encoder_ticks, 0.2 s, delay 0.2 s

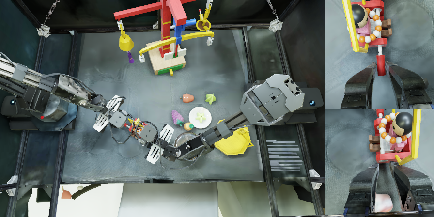R joints 28 36 2 -61 45 105, -138 64 30, 38 60 -71, 84 -54 0, 17. L joints -9 -6 56 -31 15 52, -75 168 38, -22 -41 -89, -84 54 -4, 13. Camera -257 -3 828, 29 0 -96, -2 -100 0
2364,2453,2072,1349,2561,3241,17,1944,1985,2689,1699,2218,2635,13

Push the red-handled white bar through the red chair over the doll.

2364,2453,2072,1349,2561,3241,17,1936,2010,2664,1700,2217,2629,0
